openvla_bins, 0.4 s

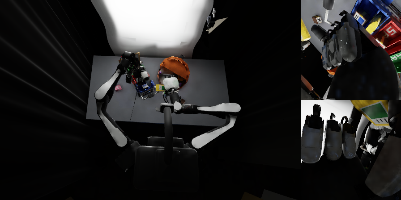R 104 -86 1072, -49 1 87, -6 100 -5, 44, tips 30 110 76, 33 40 82, 25 75 10, 40 75 -2, 55 74 -17. L -8 -107 1047, 89 46 -5, 3 5 100, 29, tips 35 -101 69, 35 -45 72, 16 -73 11, 30 -72 -4, 44 -72 -18. Camera 1192, 2 -31 -95

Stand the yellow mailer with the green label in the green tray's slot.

129 128 128 128 128 128 72 128 128 128 128 128 128 128 128 128 128 128 128 128 128 128 147 123 135 121 129 116 71 128 128 128 128 128 128 128 128 128 128 128 128 128 128 128
